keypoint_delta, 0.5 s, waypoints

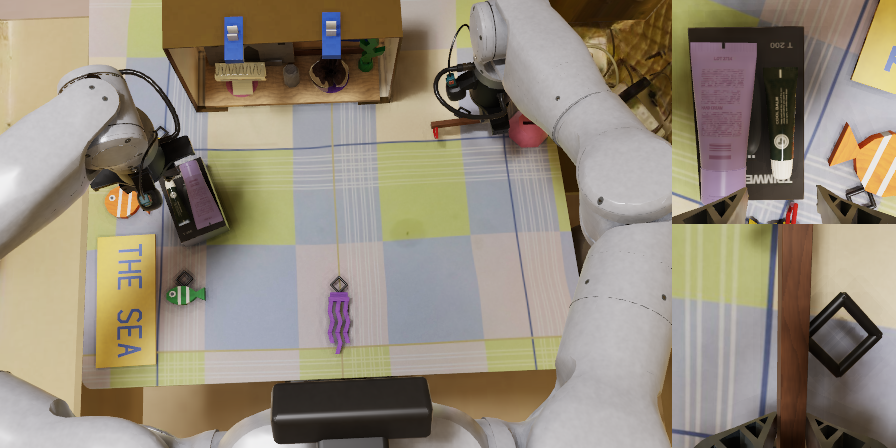R 247 1064 418, 7 99 -10, -13 11 99, 9. L -263 956 280, 0 100 0, -93 1 -37, 26. Camera 1116, 0 98 22, 100 0 0

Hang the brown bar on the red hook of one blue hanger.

R437470424487488644491463621 L500500500504500502496500498
